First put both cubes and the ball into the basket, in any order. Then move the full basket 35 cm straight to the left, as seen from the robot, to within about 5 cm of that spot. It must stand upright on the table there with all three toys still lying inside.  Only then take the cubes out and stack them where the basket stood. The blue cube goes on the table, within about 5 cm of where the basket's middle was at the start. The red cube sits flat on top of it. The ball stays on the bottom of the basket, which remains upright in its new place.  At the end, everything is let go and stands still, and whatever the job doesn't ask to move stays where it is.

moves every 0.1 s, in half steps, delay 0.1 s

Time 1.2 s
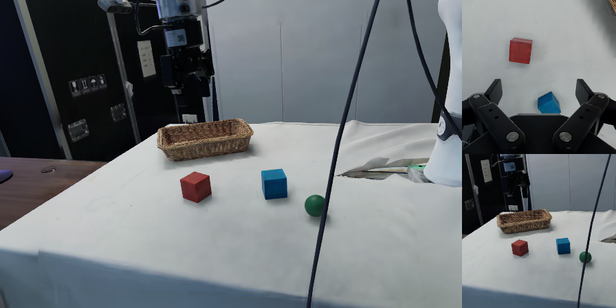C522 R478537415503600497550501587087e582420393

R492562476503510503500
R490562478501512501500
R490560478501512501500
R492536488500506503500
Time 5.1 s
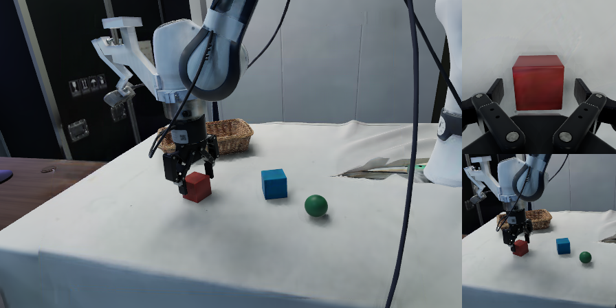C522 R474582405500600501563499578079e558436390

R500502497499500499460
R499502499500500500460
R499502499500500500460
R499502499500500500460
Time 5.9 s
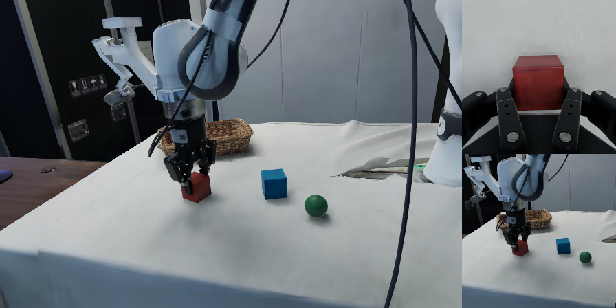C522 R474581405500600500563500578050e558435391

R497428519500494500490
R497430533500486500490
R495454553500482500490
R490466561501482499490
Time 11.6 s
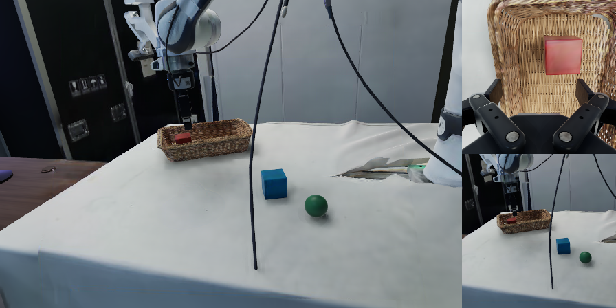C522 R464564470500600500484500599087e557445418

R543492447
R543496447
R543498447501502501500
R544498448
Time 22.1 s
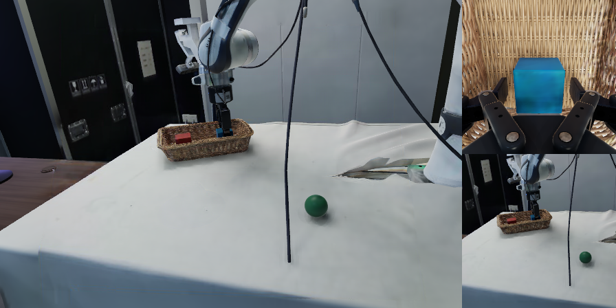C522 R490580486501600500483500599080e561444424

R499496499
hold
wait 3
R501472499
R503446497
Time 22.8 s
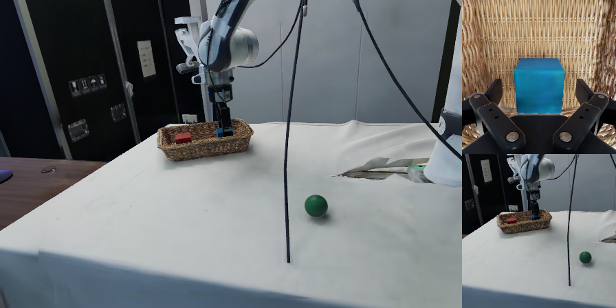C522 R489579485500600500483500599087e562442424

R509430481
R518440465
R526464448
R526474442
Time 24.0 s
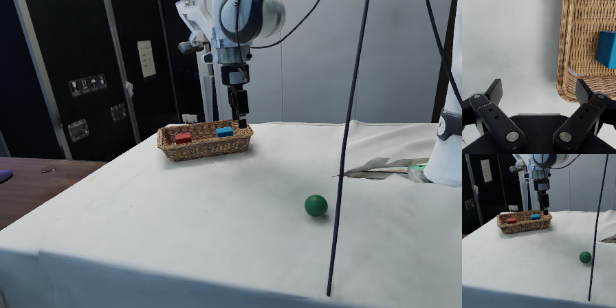C522 R503563454500600499483501598087e580423406

R528498439
R530498438
R528500436
R527500435
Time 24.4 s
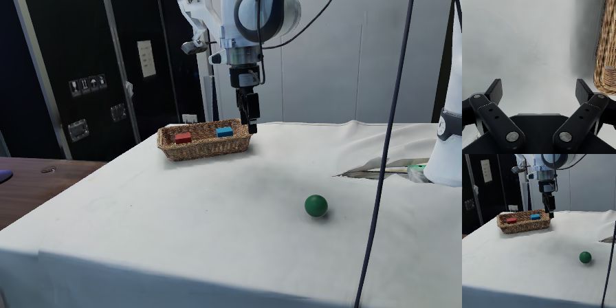C522 R509562441500600499483501598087e586419401

R525498436
R527498438
R527498438
R528500436
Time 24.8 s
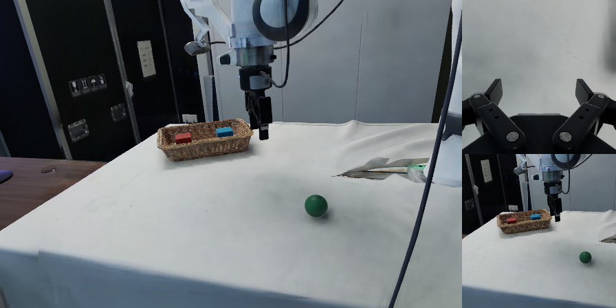C522 R514562427500600499483501598087e593416397

R528498436
R528498436
R525498436
R527500435
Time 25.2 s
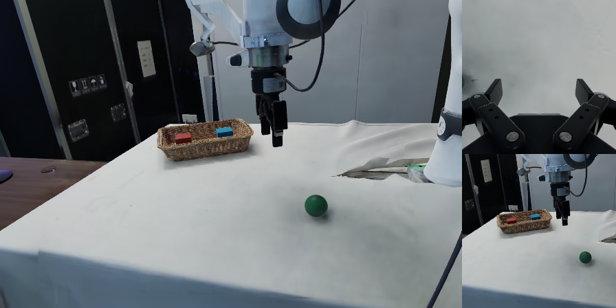C522 R520562414500600499483501598087e600414392

R527500435
R527498435
R525498434
R524500435
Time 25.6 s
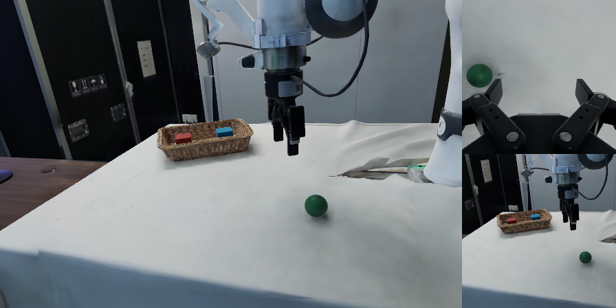C522 R526562401500600500482500598087e606413389

R514500461
R511502467
R511504470
R515506460
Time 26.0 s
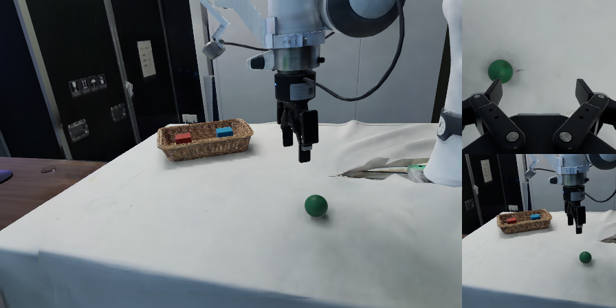C522 R530562392500600500483500598087e610413386

R508504470
R506504481
R506506484
R506506481
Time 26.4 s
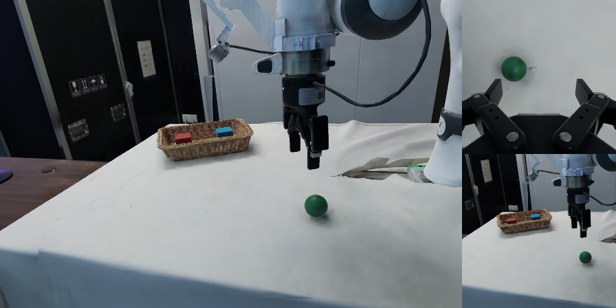C522 R532563387500600500483500598087e611413385

R503506481
R502504486
R502506486
R503506484
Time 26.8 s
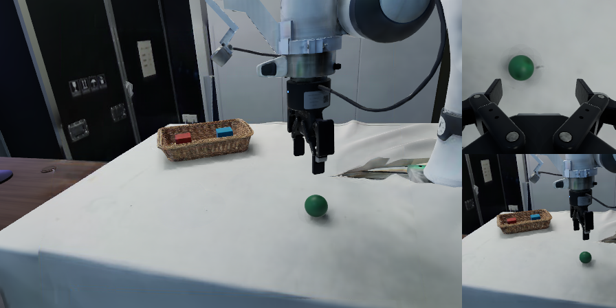C522 R533564384500600500483500598087e611413385

R502506489
R500502494
hold
hold
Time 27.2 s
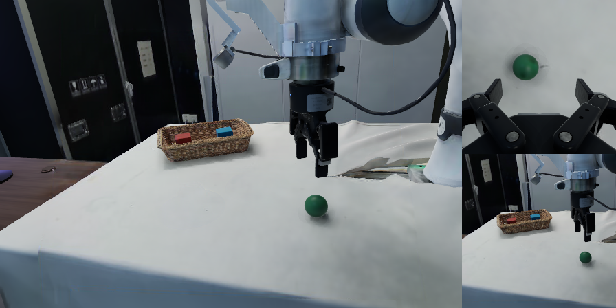C522 R534565382500600500483500598087e610413385

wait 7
R506520484
R513540468
R514554467
R508546480
R500534494
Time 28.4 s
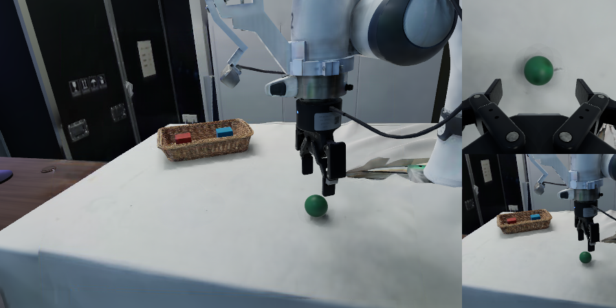C522 R536573377500600499483501599087e601414384

R499528499
R499524499
R499520501
R499516501
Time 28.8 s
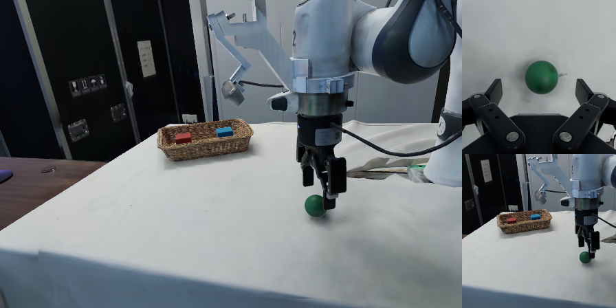C522 R536578376500600500483500599087e592416385

R499510501
R499510501
R499512501
R500514500
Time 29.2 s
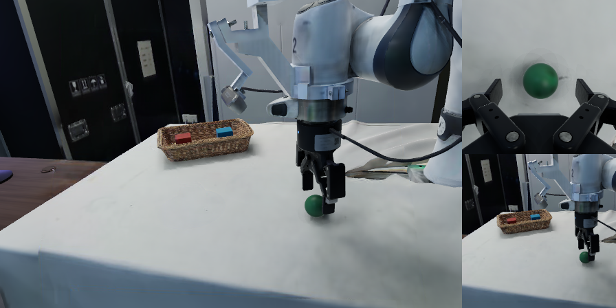C522 R536581377500600500483500599087e588417386

R500510500500500500460
R500502500500500500460
R500500500500500500460
R500500500500500500460
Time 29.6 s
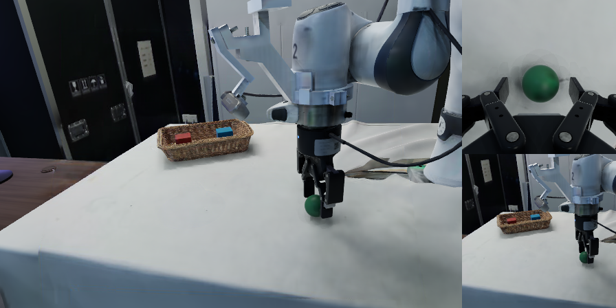C522 R536583377500600500483500599069e585418387

R500500500500500500460
R500500500500500500460
R500500500500500500460
R500500500500500500460
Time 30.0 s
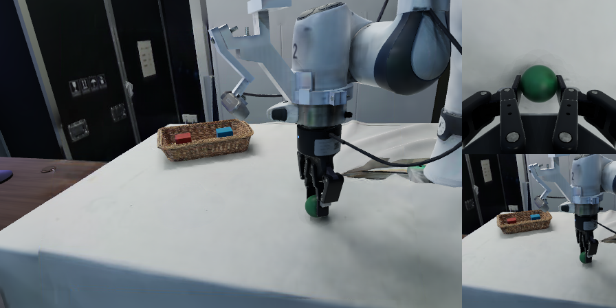C522 R536583377500600500483500599044e585418387

R500500500500500500460
R497474503500500500460
R496448507
R486436528
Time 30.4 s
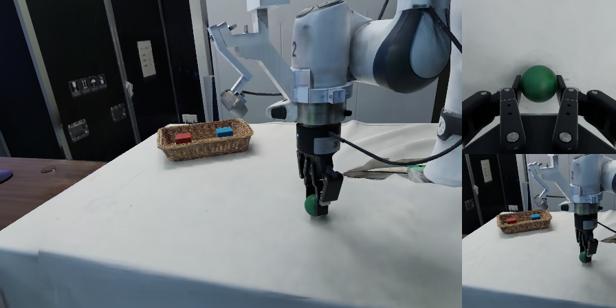C522 R535580377500600499483501599044e588417387

R482446541
R473468554
R469474558
R466478558
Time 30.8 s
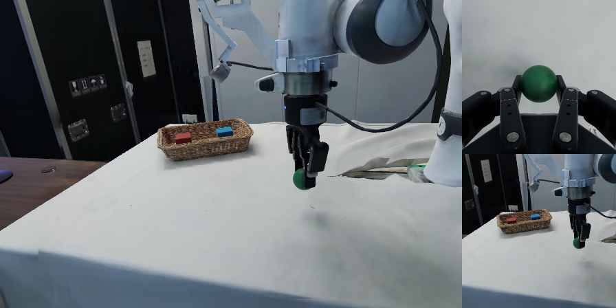C522 R531570385500600500484500599044e600414386

R467480557
R467486560
R466490561
R465492560
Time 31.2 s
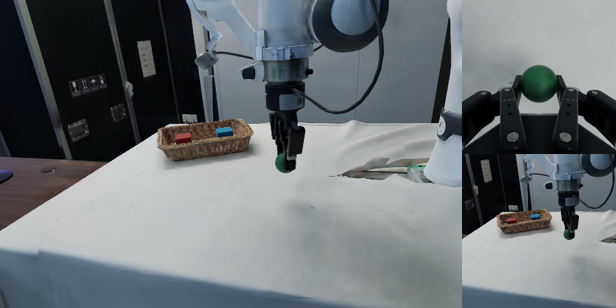C522 R524567397500600500484500599044e599414389

R465490560
R466488558
R466490558
R465490560
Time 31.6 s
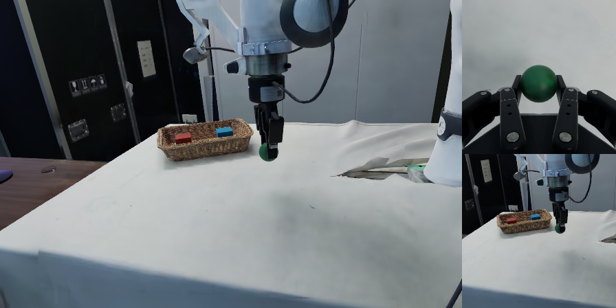C522 R516565409500600500484500599044e595415392

R465490560
R465490560
R466490558
R466490558
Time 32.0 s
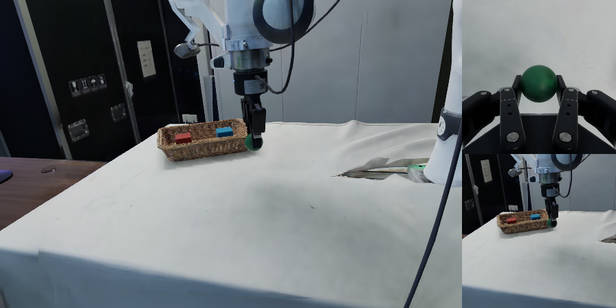C522 R509563422500600500484500599044e590417396

R465490560
R465490560
R465490560
R466490558
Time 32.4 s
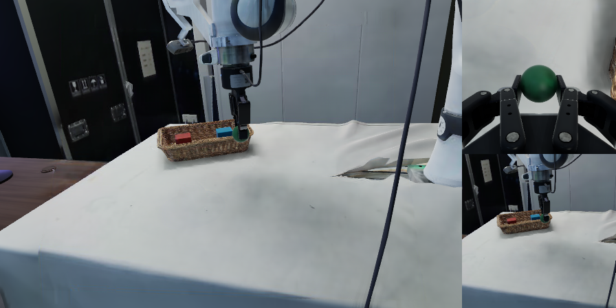C522 R502561434500600500484500599044e585419400

R466488558
R465490557
R463490558
R463490558
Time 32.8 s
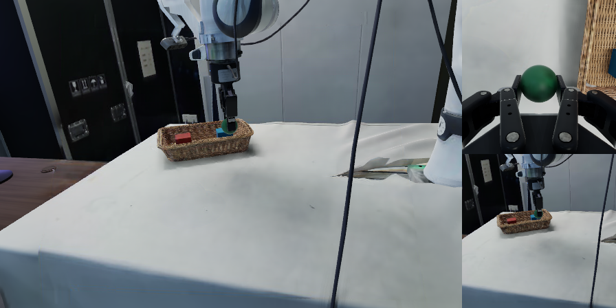C522 R495559447500600500483500599044e580422405

R465488557
R463488556
R463490556
R463492558
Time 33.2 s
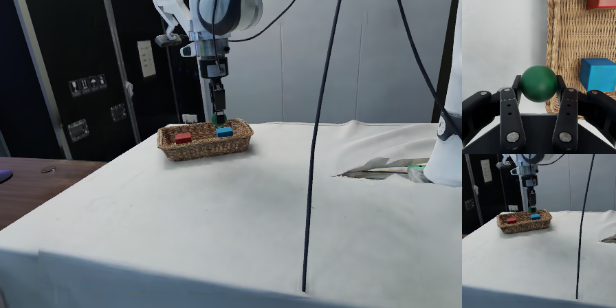C522 R487557459500600500483500599044e574427410

R463492558
R463496558
R462502557
R464516554
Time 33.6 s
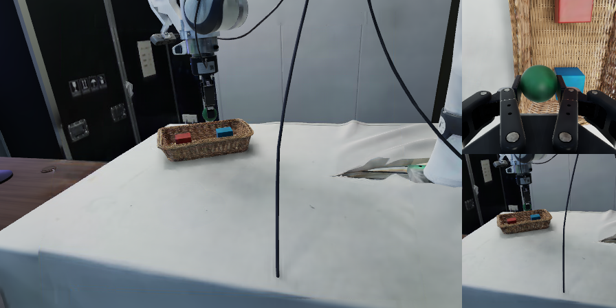C522 R480556471500600500483500599044e568433415

R466524553
R474542541
R477552531
R488560513
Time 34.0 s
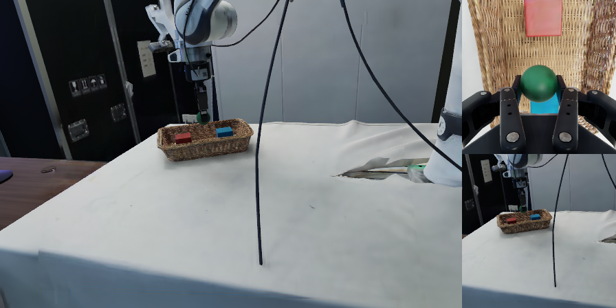C522 R474563481501600500484500599044e562441421

R493552505
R499536499
R496526499
R496522499
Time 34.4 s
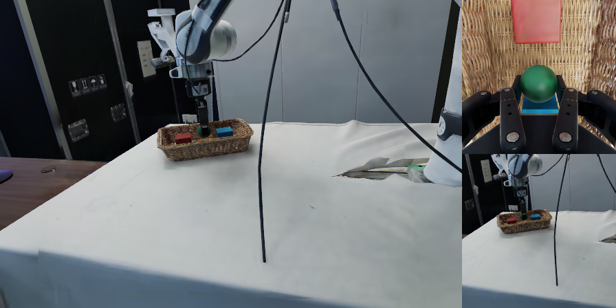C522 R474573482501600500483500599044e558447424

R496522499
R497518500
R497512500
R499510499
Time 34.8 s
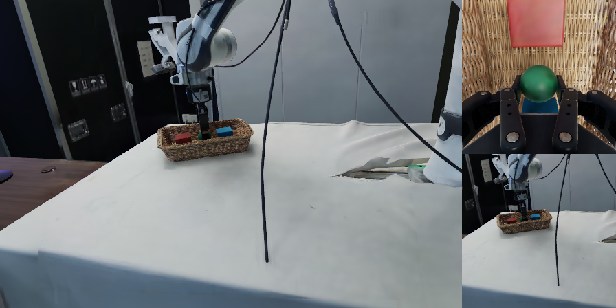C522 R473578482501600500483500599044e556450425

R499510499
R499512499
R497508500
R496504499501500501540
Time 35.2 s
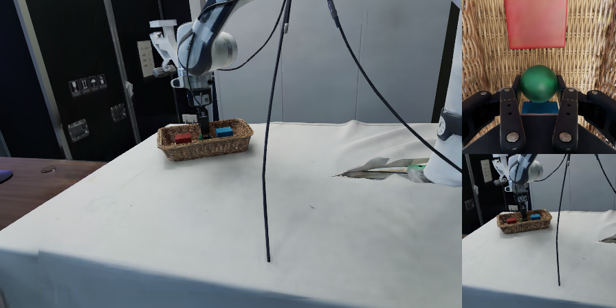C522 R474580482501600500483500599044e556451425

R496500499501500501540
R499500499500500500540
R500500500500498500536
R500498500500498500527
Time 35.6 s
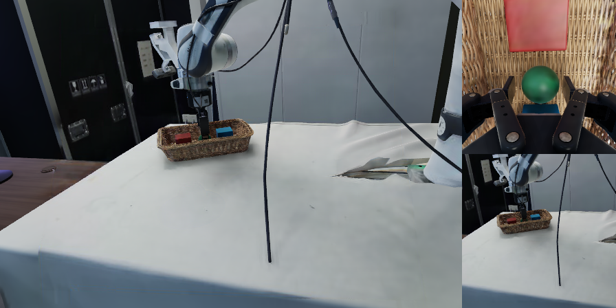C522 R473581482500600500483500599064e555451425

R501498499500500500518
R501498499500500500509
hold
hold
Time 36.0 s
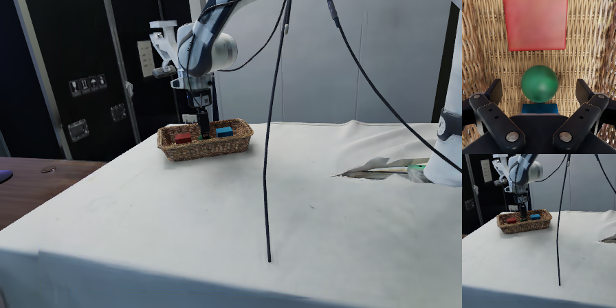C522 R473581482500600500483500599087e556451425

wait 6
R499476499
R499450499
R504430487507500501468
R507432477514500502469
R511454458523500502472
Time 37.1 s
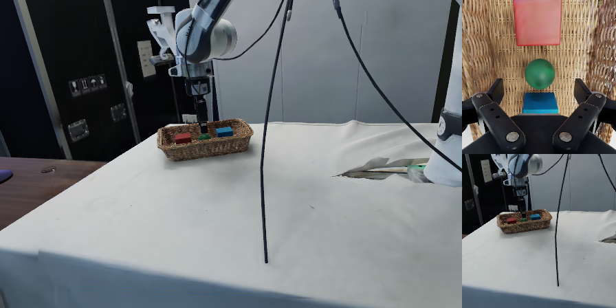C522 R473570481499600503483497598079e559445421

R509464449524500503482
R512474446526502504491
R514478446526502504500
R511490467517500502500
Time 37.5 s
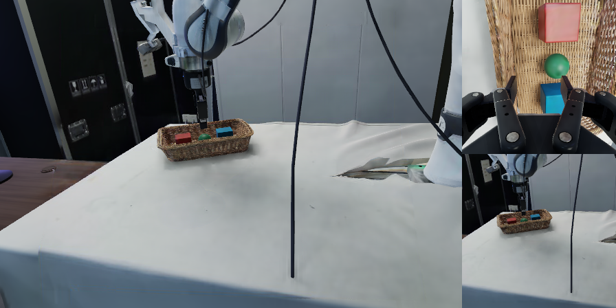C522 R475562471496598519483480597055e563435410

R506498470514500502500
R506498478514502502500
R507498469516500503500
R504498466511500502500
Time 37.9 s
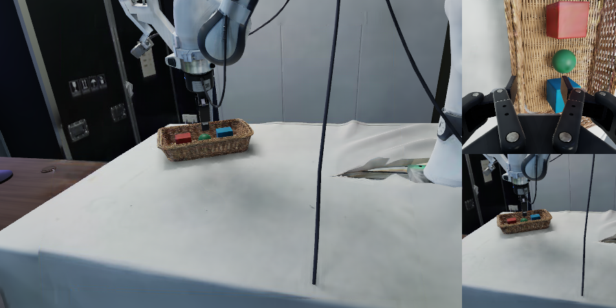C522 R476561464495595530484470594055e565432403

R504502487507500501500
R506506497507500501500
R502510489507500501500
R501510484507500501500
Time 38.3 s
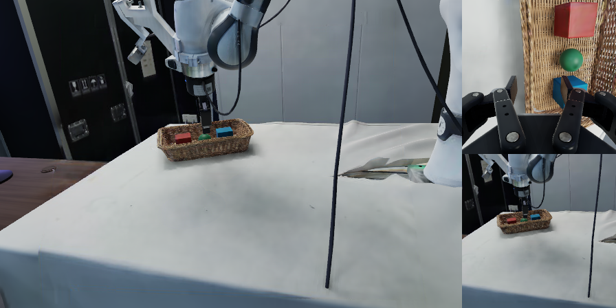C522 R477562460494594534484465592055e565430400

R499510489
R500508494504500501500
R501508496507500501500
R498506493
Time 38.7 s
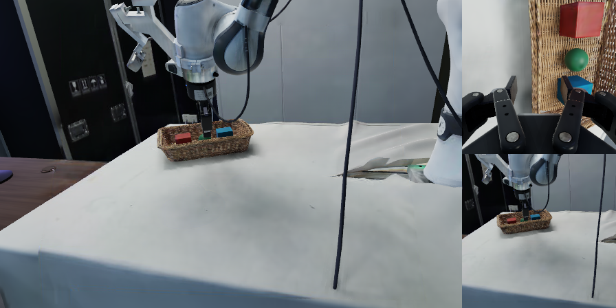C522 R478563458494593537484462591055e564431398

R498504496
R499500504
R497500506
hold
